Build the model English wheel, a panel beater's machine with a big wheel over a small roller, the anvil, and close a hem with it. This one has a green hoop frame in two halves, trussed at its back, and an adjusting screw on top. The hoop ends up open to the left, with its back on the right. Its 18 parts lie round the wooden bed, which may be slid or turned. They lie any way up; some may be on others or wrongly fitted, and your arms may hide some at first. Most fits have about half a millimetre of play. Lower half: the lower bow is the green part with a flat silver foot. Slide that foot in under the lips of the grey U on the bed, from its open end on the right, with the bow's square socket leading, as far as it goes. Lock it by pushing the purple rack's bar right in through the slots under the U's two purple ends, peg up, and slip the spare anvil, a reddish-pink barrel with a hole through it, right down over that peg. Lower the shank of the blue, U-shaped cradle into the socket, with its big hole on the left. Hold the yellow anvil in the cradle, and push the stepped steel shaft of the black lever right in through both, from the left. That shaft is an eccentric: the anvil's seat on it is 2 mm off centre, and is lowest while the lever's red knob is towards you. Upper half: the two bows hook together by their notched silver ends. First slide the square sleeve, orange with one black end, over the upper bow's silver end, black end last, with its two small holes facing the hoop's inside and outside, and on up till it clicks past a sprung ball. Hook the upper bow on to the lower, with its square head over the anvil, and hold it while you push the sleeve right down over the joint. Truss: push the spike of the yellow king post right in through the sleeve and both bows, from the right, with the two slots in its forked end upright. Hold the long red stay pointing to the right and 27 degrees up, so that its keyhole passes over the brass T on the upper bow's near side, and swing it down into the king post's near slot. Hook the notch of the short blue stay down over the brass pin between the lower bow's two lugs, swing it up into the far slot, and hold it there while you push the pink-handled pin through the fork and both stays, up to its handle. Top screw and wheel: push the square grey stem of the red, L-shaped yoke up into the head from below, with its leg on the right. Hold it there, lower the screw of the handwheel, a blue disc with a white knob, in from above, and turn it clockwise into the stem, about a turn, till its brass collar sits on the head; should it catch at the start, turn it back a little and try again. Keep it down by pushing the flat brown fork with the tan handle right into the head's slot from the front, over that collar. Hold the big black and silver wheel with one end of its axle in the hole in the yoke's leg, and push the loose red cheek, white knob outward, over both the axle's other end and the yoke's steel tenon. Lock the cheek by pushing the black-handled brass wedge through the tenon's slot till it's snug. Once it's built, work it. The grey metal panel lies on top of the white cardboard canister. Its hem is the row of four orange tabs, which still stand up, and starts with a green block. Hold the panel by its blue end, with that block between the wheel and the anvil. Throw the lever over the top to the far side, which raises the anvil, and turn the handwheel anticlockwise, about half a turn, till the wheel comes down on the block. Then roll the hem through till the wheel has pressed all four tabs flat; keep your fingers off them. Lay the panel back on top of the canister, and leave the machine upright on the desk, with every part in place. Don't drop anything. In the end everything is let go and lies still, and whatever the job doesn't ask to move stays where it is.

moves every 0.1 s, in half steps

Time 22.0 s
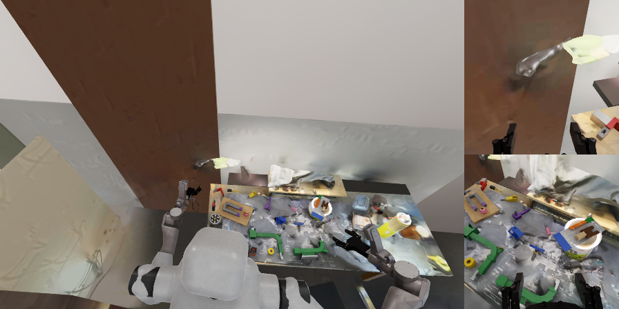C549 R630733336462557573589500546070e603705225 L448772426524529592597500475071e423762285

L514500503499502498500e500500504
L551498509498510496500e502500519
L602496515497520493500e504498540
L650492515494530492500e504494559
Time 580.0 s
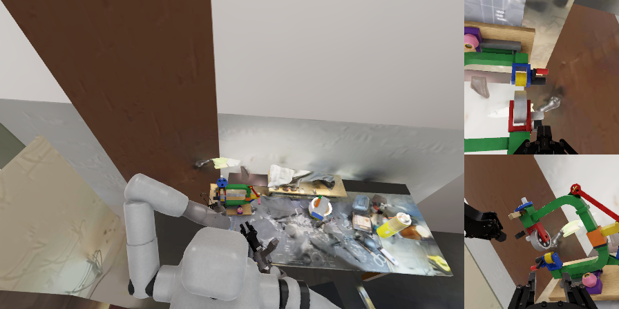C549 R522762360453477585571547552036e604737257 L486742379486574566402498482000e432641334

L498498494e505492491
hold
L498502496
L498502496
L498502496
L498502496
L500502496
L500502496
L498500496
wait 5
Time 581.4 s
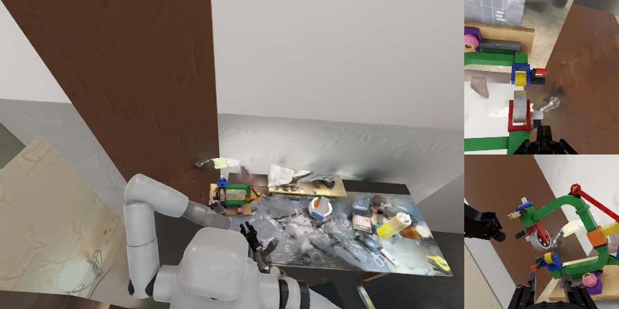C549 R522762360453477585571547552036e605736257 L486742378486574566402497482000e433640333

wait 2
R510474483
R518448466
R521438456
R522440454
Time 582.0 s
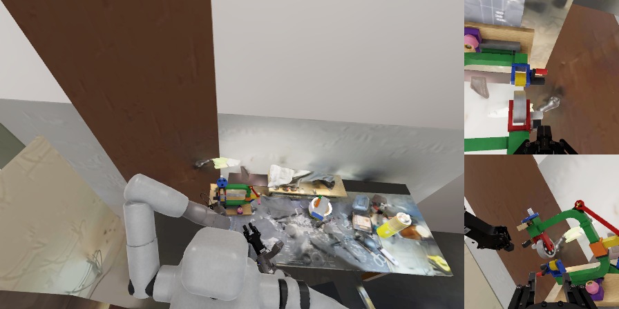C549 R526752354454477586572547551036e610728256 L486742378486574566402497482000e433640333

R522440454499500498483
R520440455499498498483
R510464472498498501488
R500492489e502488490
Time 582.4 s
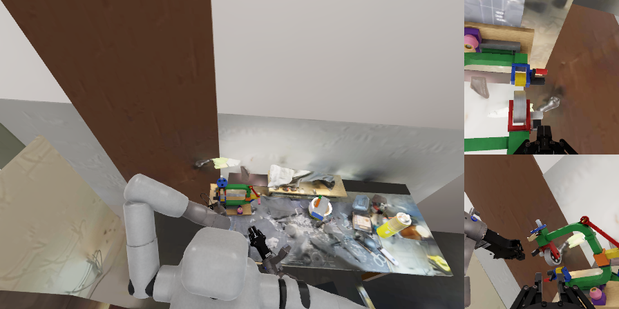C549 R529743347453477585572547552019e617716256 L486742378486574566402497482000e433640333

Re495502487
hold
R503504501501500497500e499500498
R506514504502502490500e499498498
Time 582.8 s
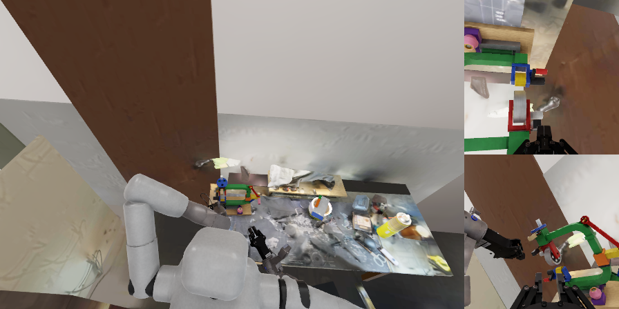C549 R529743347453478585572546552019e616716255 L486742378486574566402497482000e433640333

R515530509504502479500e500498496
R525544513506504469500e499494494
R541556520508506457500e501494493
R556566524509508450500e501492491
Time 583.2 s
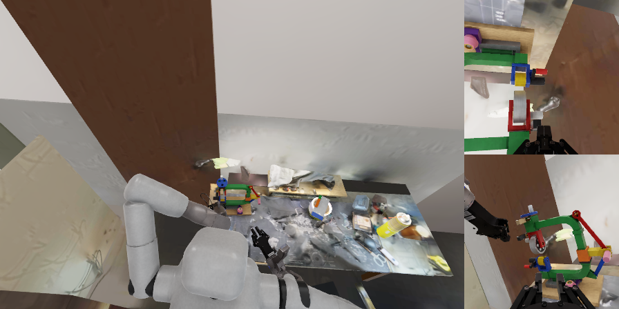C549 R535752350451485586583523551019e616715254 L486742378486574566402497482000e433640333

R573572530512512443500e501492491
R591576531515514437500e500492489
R610572534515516433500e499490487
R628566535515518428500e499488487
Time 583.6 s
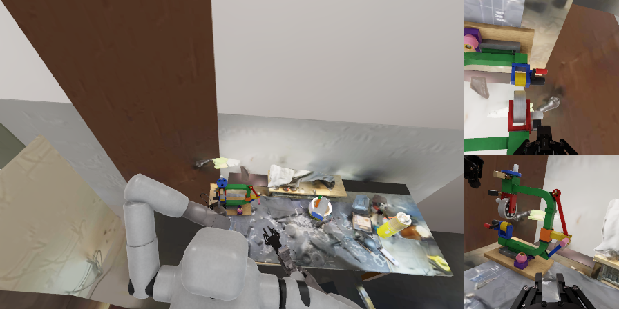C549 R555767357456498590587476543019e616713252 L486742378486574566402497482000e433640333

R641552531519518427500e499488487
R651538527521520426500e500488489
R658524524521520426500e500488489
R653508517521516426500e500486489
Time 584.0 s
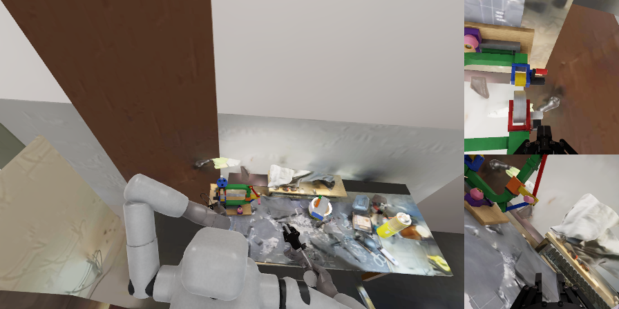C549 R585773362468504595565428525019e616711249 L486742378486574566402497482000e433640333

R648494511522516430500e500486489
R638484502520514435500e501488491
R622478496518510440500e500488489
R605474492516506445500e501488491
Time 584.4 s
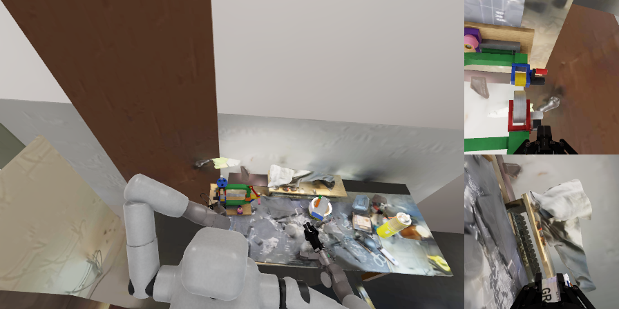C549 R611769363478502597526404508019e616709248 L486742378486574566402497482000e433640333

R585474490513506453500e499490494
R568476491510504463500e499492494
R546484491507502475500e500494496
R530492494504502485500e499496498
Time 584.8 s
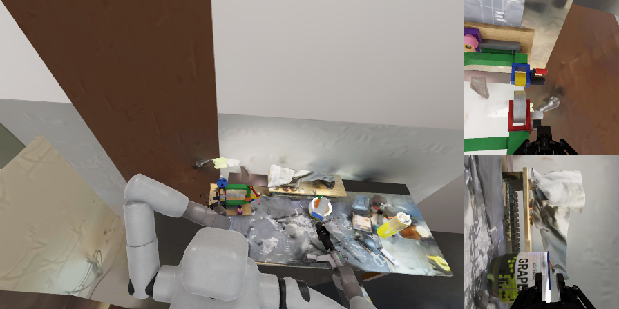C549 R623765362480500598502400501019e616707247 L486742378486574566402497482000e433640333

R512498497501500493500e500498500
R502500499
hold
hold
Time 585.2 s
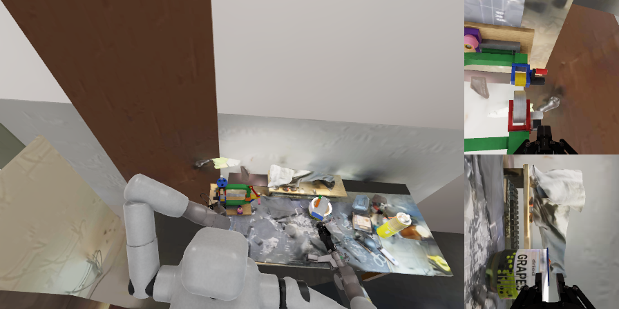C549 R624765361480500598500400500019e616707247 L486742378486574566402497482000e433640333

hold
R497500512
R495500524
R493496529
R493498529
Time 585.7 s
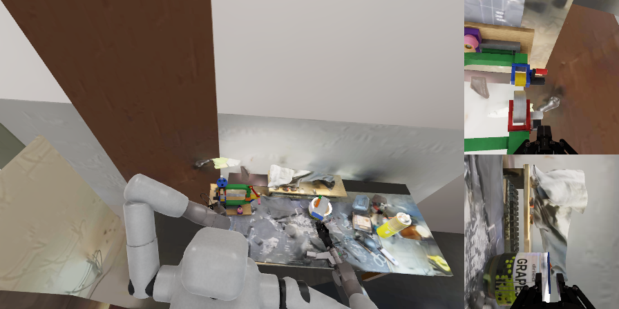C549 R623765365480501598500400501019e617708249 L486742378486574566402497482000e433640333

R494498531
R494498531
R495496530
R495496530
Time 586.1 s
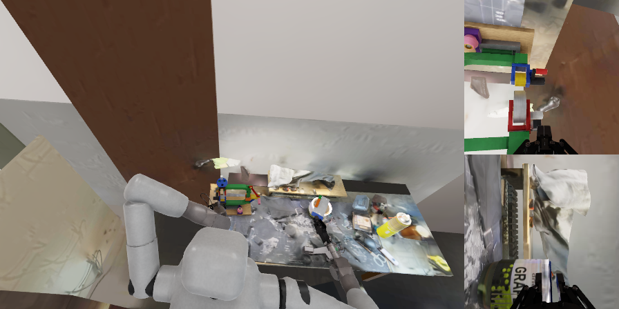C549 R621765371480501598500400501019e617710252 L486742378486574566402497482000e433640333

R496496532
R496496532
R500496520502502499491
R502496510500502500491
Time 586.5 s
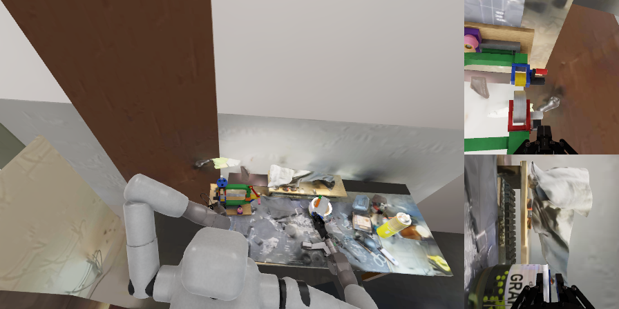C549 R621765376480501598500400500014e617712254 L486742378486574566402497482000e433640333

R500502504501500502490
R498498505501500502494
R500500504500500500492
hold
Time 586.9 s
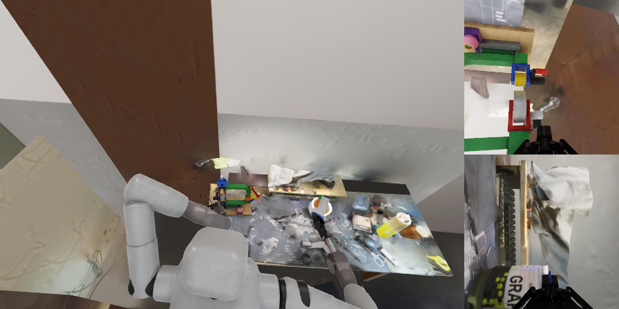C549 R620765377480500598500400500002e617713254 L486742378486574566402497482000e433640333

hold
hold
hold
R502496499
R502492499
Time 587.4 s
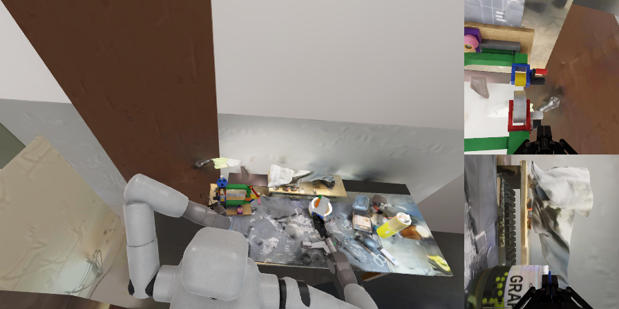C549 R621765377480501598500400501002e618712254 L486742378486574566402497482000e433640333

R500476500
R498460501
R497456499
R497458497
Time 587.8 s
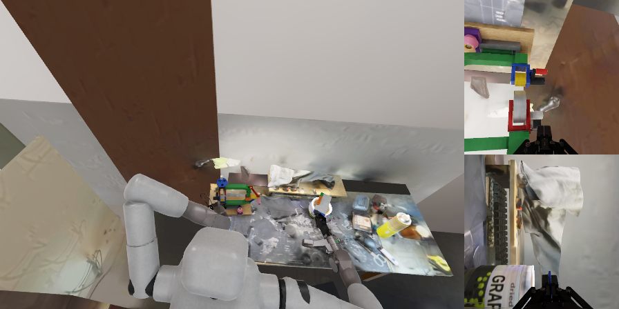C549 R620757377480500598500400500002e619707253 L486742378486574566402497482000e433640333

R499458498
R501456497
R501456497
R499454498
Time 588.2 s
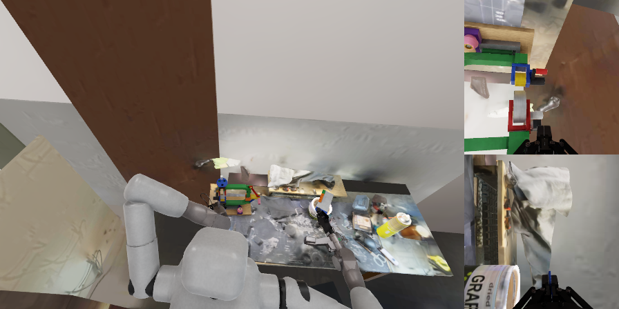C549 R620749377480501598500400501002e617705248 L486742378486574566402497482000e433640333

R500470500
R500488500
hold
hold
R493494494499490498498
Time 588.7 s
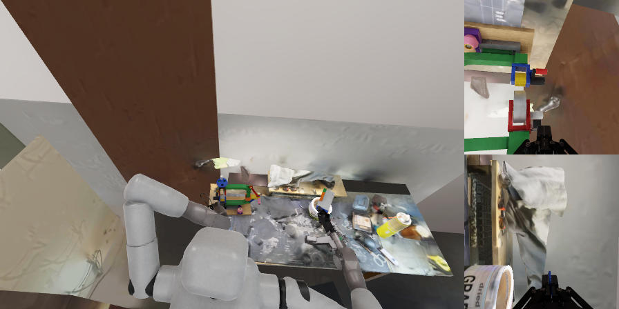C549 R620747377478501598500400501002e617705246 L486742378486574566402497482000e433640333

R487492490498478496498
R487488490498474496498
R483490490498474494498
R485490491498478494498
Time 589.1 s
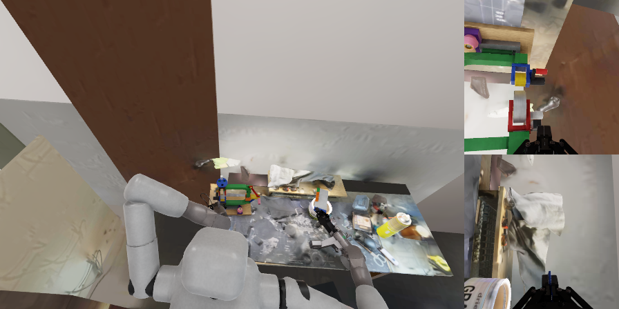C549 R615745374461503592497400502002e618703249 L486742378486574566402497482000e433640333

R483492492500484496498
R478494490501488497498
R476496489501488497498
R474494489501488497498
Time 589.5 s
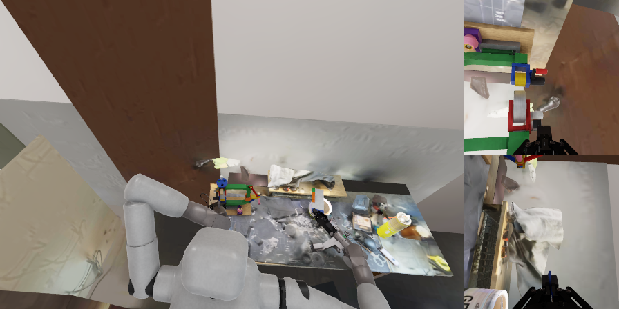C549 R611744372452505588494400502002e619702250 L486742378486574566402497482000e433640333

R474494489500488496498
R474492489501488497498
R475494491501492497498
R473496492501494497498
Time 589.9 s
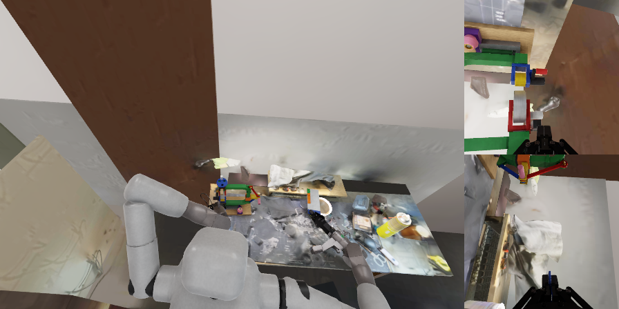C549 R605744370446506584491400502002e618702249 L486742378486574566402497482000e433640333

R472496490
R472498490502496499498
R472498490503496497498
R473496492503496497498
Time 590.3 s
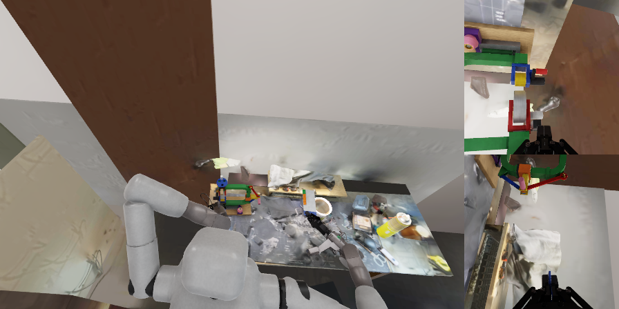C549 R600744368443506582490401500002e617703247 L486742378486574566402497482000e433640333

R473496492502496499498
R478496494502496499498
R476498495
R473498494501498497498
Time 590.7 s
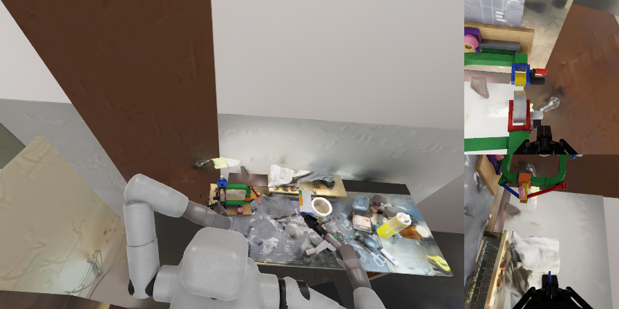C549 R594744366441506581488401499002e617703245 L486742378486574566402497482000e433640333

R469498494
R472498495504500498498
R472498495
R471500493
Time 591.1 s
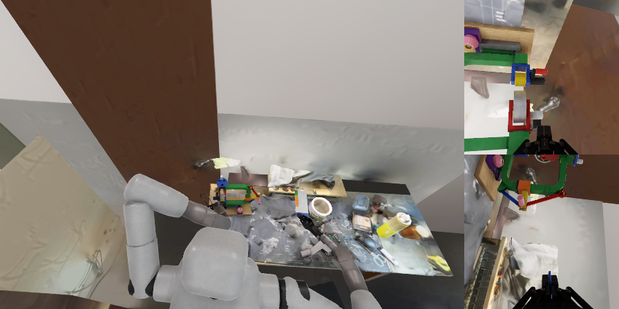C549 R589744365441506581487401498002e615704243 L486742378486574566402497482000e433640333

R469500494502498499498
R473500494
R474502496e490512487
R472502495501500497498e489514485
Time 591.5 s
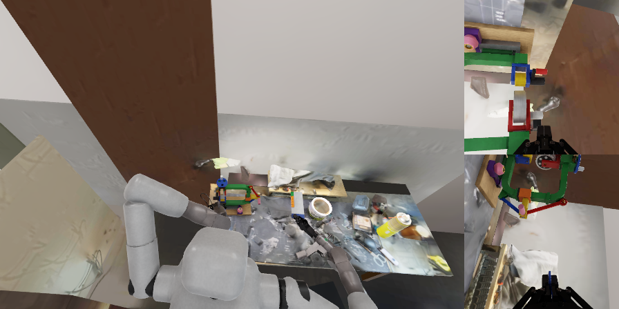C549 R583745364441506580486401498002e614705241 L486742378486574566402497482000e433640333

R470496495
R471496497
R470502495
R470502495
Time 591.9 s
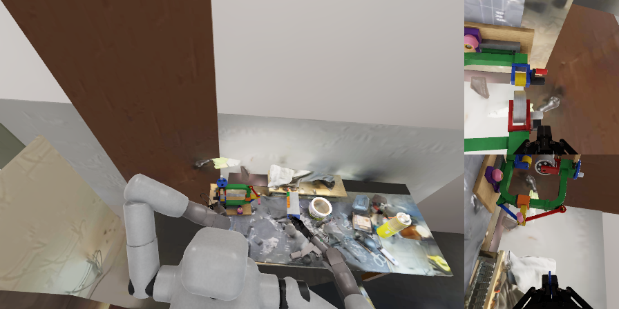C549 R578745364441506580485401497002e613706239 L486742378486574566402497482000e433640333

R470502495502500499498
R474500496
R474502496
R472502497
